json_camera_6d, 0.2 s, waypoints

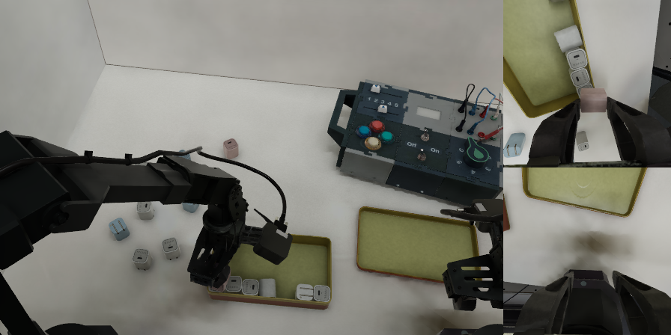R 342 207 680, 0 57 82, 100 -1 0, 52. L -57 178 762, -6 74 67, -30 63 -71, 34. Camera 820, 0 -57 -82
{"right": {"position": [0.342, 0.207, 0.680], "rotation": [-0.007, -0.822, 0.569, 1.000, -0.008, 0.001], "gripper": 0.052}, "left": {"position": [-0.057, 0.178, 0.762], "rotation": [0.951, 0.245, -0.187, -0.302, 0.630, -0.715], "gripper": 0.034}}

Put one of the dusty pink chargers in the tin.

{"right": {"position": [0.341, 0.206, 0.679], "rotation": [-0.016, -0.824, 0.566, 1.000, -0.013, 0.010], "gripper": 0.052}, "left": {"position": [0.011, 0.174, 0.763], "rotation": [0.976, 0.168, -0.140, -0.213, 0.587, -0.781], "gripper": 0.019}}
